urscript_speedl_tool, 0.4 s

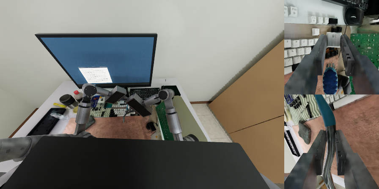R -102 515 282, -68 73 9, 68 68 -27, 10. L -98 533 404, 67 70 25, 71 -70 5, 16. Base. Head 0 50. Camera 666, 1 75 66, 100 -1 0

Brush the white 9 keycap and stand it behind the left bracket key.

speedl(in_tool([0.031, 0.001, 0.000, -0.01, 0.00, 0.00]), a=5) # right
rq_move(255) # right
speedl(in_tool([0.000, 0.000, 0.000, 0.00, 0.00, 0.00]), a=5) # left
rq_move(254) # left
set_base([0.000, 0.000, 0.000])
set_head([0.00, 0.00])
